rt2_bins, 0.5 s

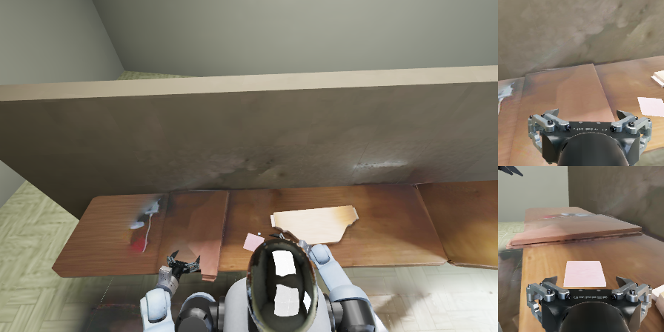R 391 -21 45, 35 86 -38, 93 -38 0, 103. L 300 344 221, 79 -18 -59, -25 -97 -3, 103. Camera -85 52 1346, 62 0 -79, -3 -100 -2

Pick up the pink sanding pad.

0 129 131 123 129 127 129 0 128 128 128 128 128 128 0
